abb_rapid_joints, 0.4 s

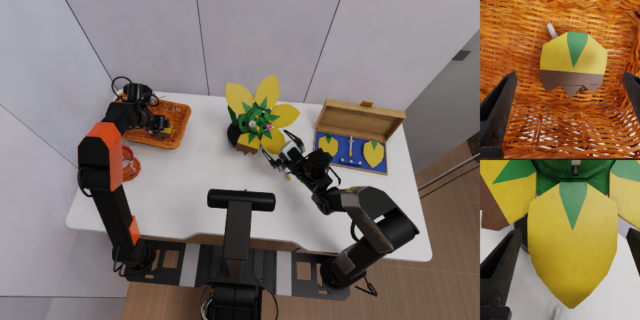R joints 32 96 -29 -60 7 -22, 349 -90 159, 76 63 -15, 64 -70 32, 88. L joints 0 110 -87 35 -1 0, 429 334 81, 46 0 -89, 1 -100 1, 92. Camera -106 -4 889, 46 2 -89, 8 -100 1
T_ROB_R: MoveAbsJ [32.1,96.0,-29.5,-60.3,6.8,-21.5], vmax, fine, tool0;
T_ROB_R: g_MoveTo 88.1;
T_ROB_L: MoveAbsJ [0.1,110.4,-87.2,35.3,-0.5,0.1], vmax, fine, tool0;
T_ROB_L: g_MoveTo 92.1;

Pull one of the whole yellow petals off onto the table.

T_ROB_R: MoveAbsJ [32.6,97.1,-29.7,-60.9,5.9,-21.3], vmax, fine, tool0;
T_ROB_R: g_MoveTo 60.2;
T_ROB_L: MoveAbsJ [0.2,109.7,-101.7,49.9,-0.7,0.1], vmax, fine, tool0;
T_ROB_L: g_MoveTo 92.6;
